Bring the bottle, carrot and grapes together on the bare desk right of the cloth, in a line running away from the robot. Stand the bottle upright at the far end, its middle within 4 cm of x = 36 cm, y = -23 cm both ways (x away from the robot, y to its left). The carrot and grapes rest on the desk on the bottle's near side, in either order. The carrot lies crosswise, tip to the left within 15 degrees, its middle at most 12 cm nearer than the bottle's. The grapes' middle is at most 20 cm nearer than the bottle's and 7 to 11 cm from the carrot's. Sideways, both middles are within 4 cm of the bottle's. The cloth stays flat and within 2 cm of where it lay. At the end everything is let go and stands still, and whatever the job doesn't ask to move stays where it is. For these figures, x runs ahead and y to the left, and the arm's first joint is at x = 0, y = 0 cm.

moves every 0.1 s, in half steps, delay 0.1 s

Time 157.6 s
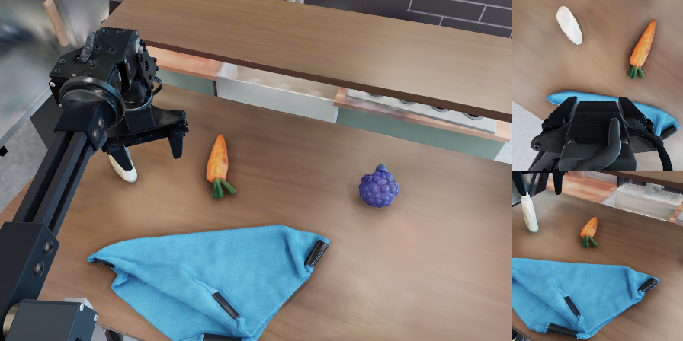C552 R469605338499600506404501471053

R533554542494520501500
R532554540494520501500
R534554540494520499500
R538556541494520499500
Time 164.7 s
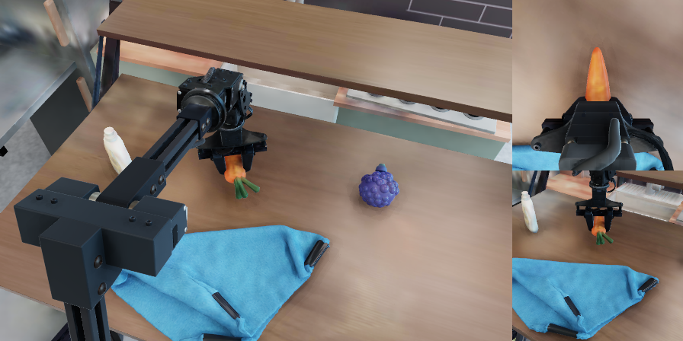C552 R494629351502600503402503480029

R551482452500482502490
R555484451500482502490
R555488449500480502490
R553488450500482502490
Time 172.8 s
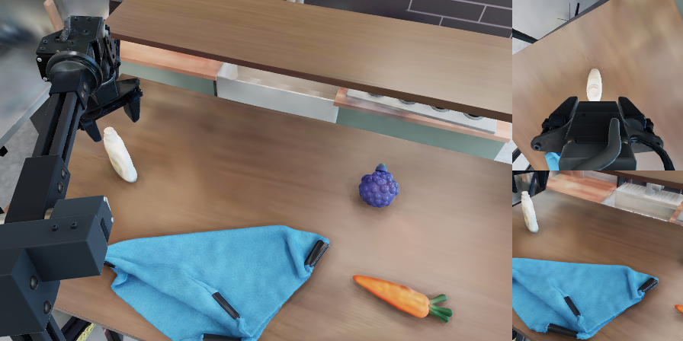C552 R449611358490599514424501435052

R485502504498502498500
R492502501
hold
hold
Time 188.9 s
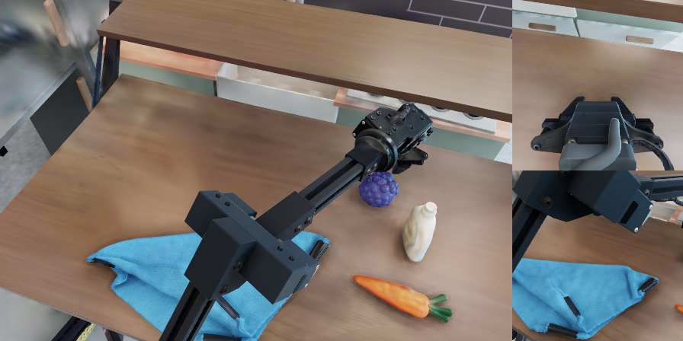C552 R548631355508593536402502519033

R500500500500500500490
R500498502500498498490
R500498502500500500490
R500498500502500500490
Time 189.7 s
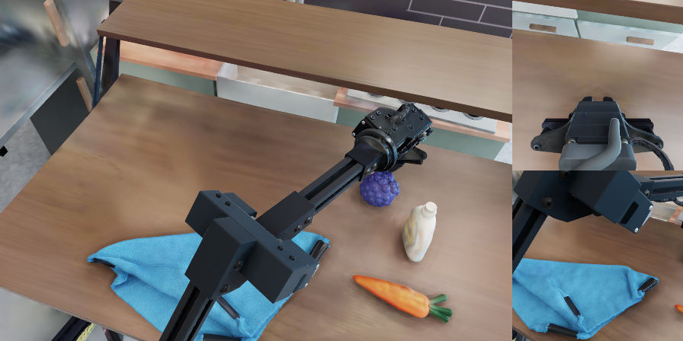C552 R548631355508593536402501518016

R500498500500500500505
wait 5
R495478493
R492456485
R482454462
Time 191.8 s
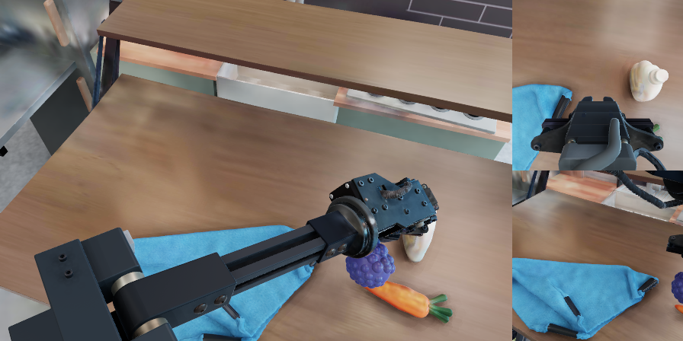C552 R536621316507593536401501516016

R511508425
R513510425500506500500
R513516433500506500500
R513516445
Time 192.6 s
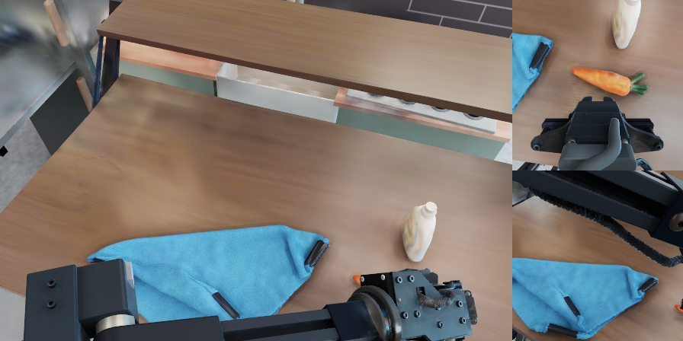C552 R540625296509593536402503517016

R504522489
R504520489
R503514492
R501514494
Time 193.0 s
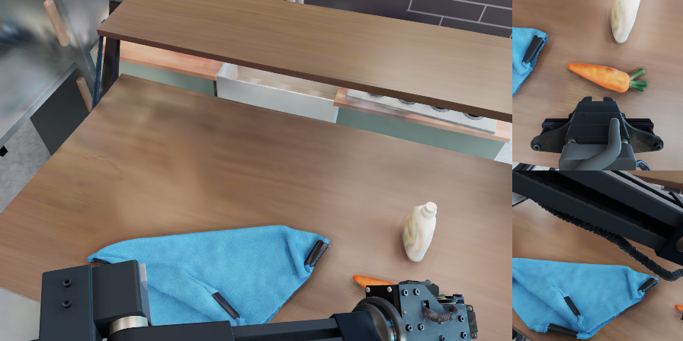C552 R541628295509593536402503517016

R501516496
R500518498
R500514498
R498508498
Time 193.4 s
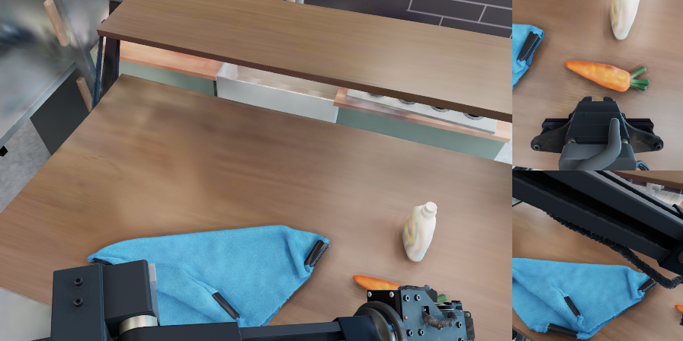C552 R541630294509593536402503518016

R500504498
R500504498
hold
R500502498500502502538
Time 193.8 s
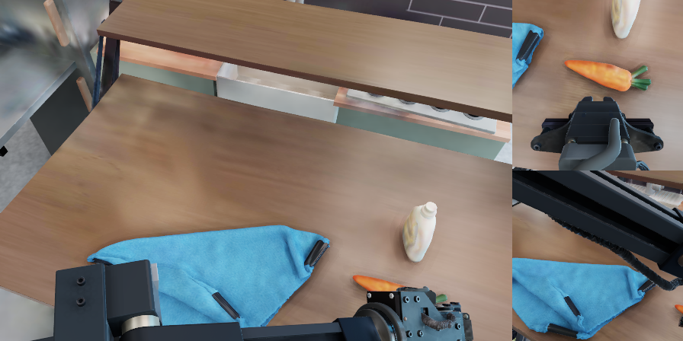C552 R541631294509593536402503518016

R500502498500502502538
R500502498500502500526
R500502500500500500507
R500500500
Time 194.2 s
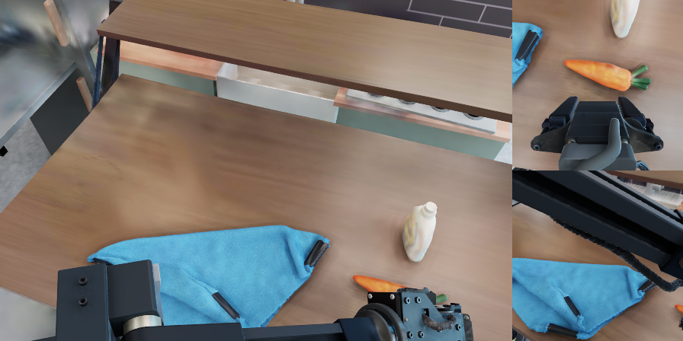C552 R541631294509593536402503518052

hold
hold
R498474500
R495446503
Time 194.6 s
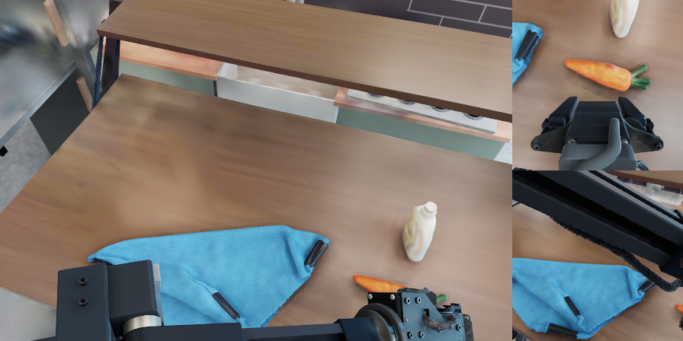C552 R541631294509593536402502518052

R474426522
R456414541
R440412555499496496500
R430416563499494494500
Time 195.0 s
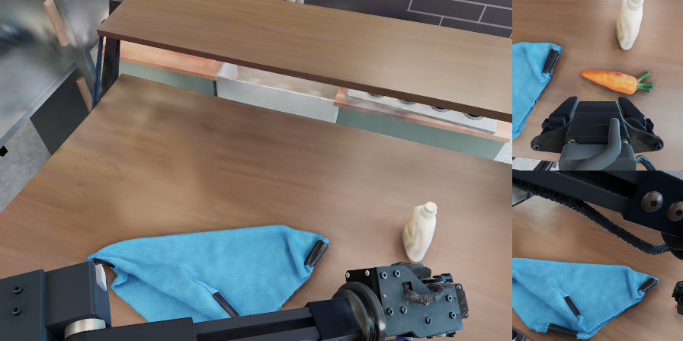C552 R533617300507593537403498523052

R426420563499492494500
R427424561499492494500
R431430559499494494500
R436440554501494496500
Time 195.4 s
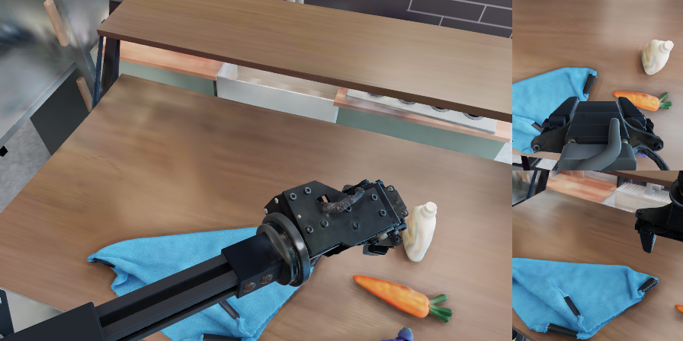C552 R520604312508593537402500522052

R460462532501494496500
R484482509499494496500
R496494499
R498494498
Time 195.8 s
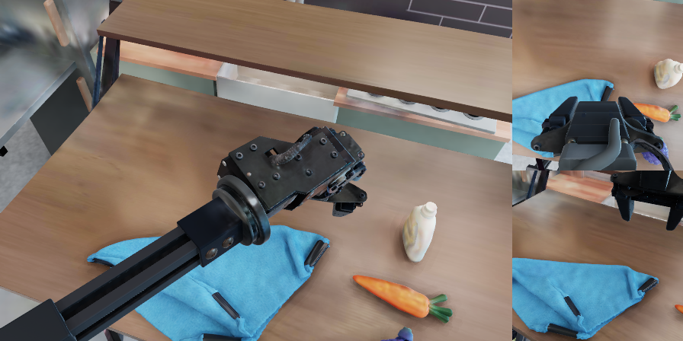C552 R514600317508592538402500519052

R498494498
R498494498
R498496498
hold
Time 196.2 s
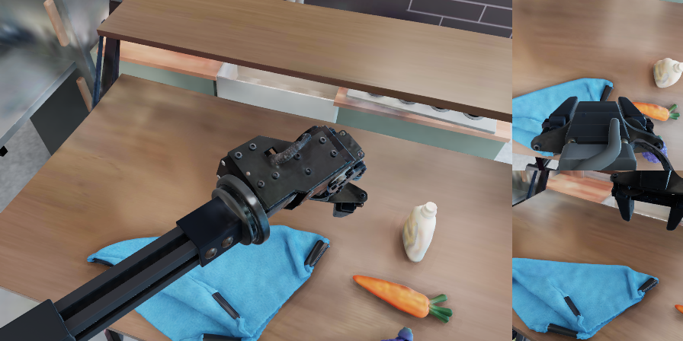C552 R514599317508592537402501519052

hold
hold
hold
hold
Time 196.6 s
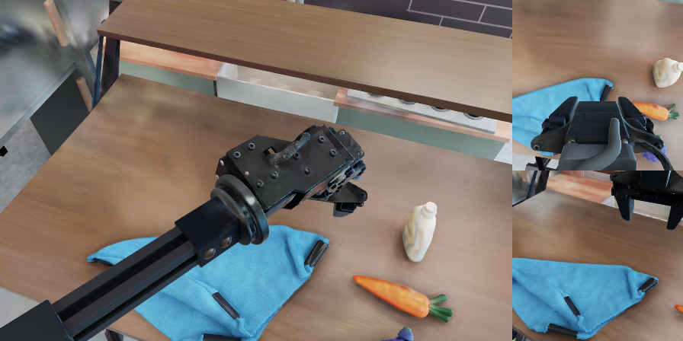C552 R514599317508592537402501519052

hold
hold
hold
hold
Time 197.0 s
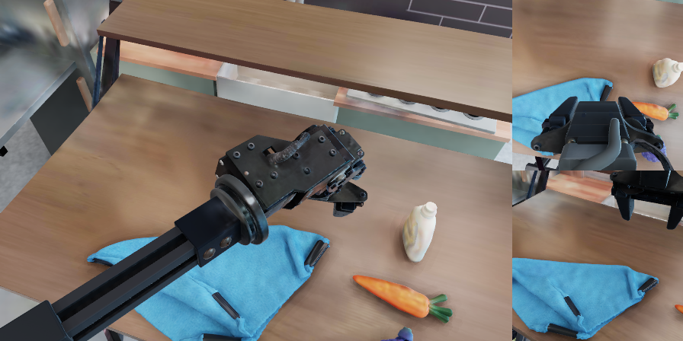C552 R514599317508592537402501519052

hold
hold
hold
hold
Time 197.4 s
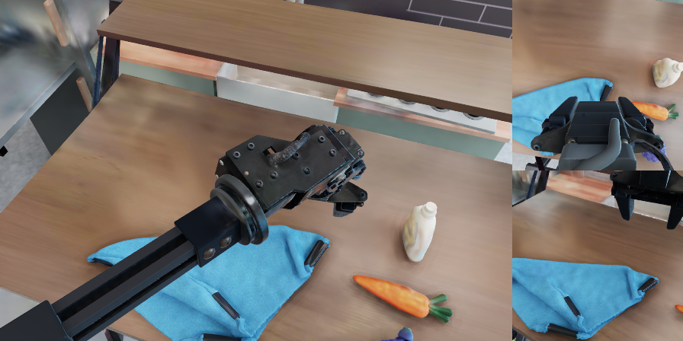C552 R514599317508592537402501519052

done
